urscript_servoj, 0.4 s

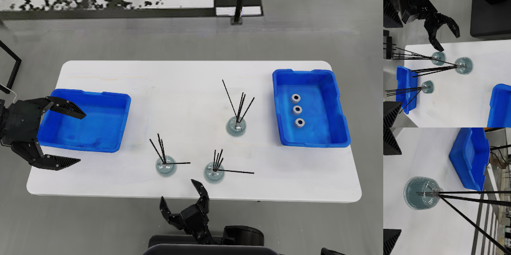R joints -6 -34 75 -123 -28 17 -48, 277 81 56, 77 47 -43, 52 -85 0, 103. L joints -10 137 -26 -123 -103 15 54, 332 262 348, 6 -65 -76, 100 9 0, 103. Camera 151 -1 856, 39 4 -92, 3 -100 -3
servoj([-0.0985, -0.5942, 1.3006, -2.1404, -0.4953, 0.2934, -0.8401]) # right
rq_move(0) # right
servoj([-0.1809, 2.3986, -0.4554, -2.1480, -1.7936, 0.2571, 0.9479]) # left
rq_move(0) # left

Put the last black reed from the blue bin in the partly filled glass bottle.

servoj([-0.1000, -0.5960, 1.2971, -2.1496, -0.4899, 0.2845, -0.8427]) # right
servoj([-0.1809, 2.3986, -0.4574, -2.1479, -1.7948, 0.2572, 0.9501]) # left
